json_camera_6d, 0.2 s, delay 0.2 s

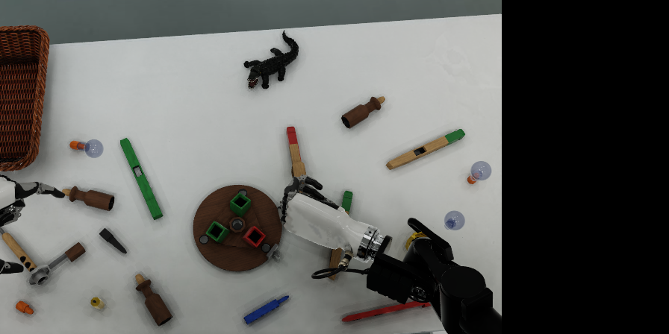R 86 44 970, -12 -18 98, -99 7 -11, 13, tips -66 120 166, -74 159 184, -68 118 134, -87 121 123, -107 124 112. L -278 88 736, 65 53 55, 46 -85 27, 93, tips 27 92 187, 24 215 188, 38 127 148, 59 132 142, 80 135 135. Camera 931, 0 -38 -93
{"right": {"position": [0.086, 0.044, 0.970], "rotation": [0.053, 0.980, 0.192, -0.991, 0.075, -0.108], "gripper": 0.013, "thumb": [-0.066, 0.120, 0.166], "index": [-0.074, 0.159, 0.184], "middle": [-0.068, 0.118, 0.134], "ring": [-0.087, 0.121, 0.123], "little": [-0.107, 0.124, 0.112]}, "left": {"position": [-0.278, 0.088, 0.736], "rotation": [-0.605, -0.073, 0.793, 0.458, -0.846, 0.272], "gripper": 0.093, "thumb": [0.027, 0.092, 0.187], "index": [0.024, 0.215, 0.188], "middle": [0.038, 0.127, 0.148], "ring": [0.059, 0.132, 0.142], "little": [0.080, 0.135, 0.135]}}

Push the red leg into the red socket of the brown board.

{"right": {"position": [0.084, 0.035, 0.944], "rotation": [0.086, 0.972, 0.220, -0.992, 0.104, -0.072], "gripper": 0.000, "thumb": [-0.066, 0.120, 0.166], "index": [-0.074, 0.160, 0.184], "middle": [-0.068, 0.118, 0.134], "ring": [-0.087, 0.121, 0.123], "little": [-0.107, 0.124, 0.112]}, "left": {"position": [-0.278, 0.088, 0.736], "rotation": [-0.605, -0.073, 0.793, 0.458, -0.846, 0.272], "gripper": 0.093, "thumb": [0.027, 0.092, 0.187], "index": [0.024, 0.215, 0.188], "middle": [0.038, 0.127, 0.148], "ring": [0.059, 0.132, 0.142], "little": [0.080, 0.135, 0.135]}}
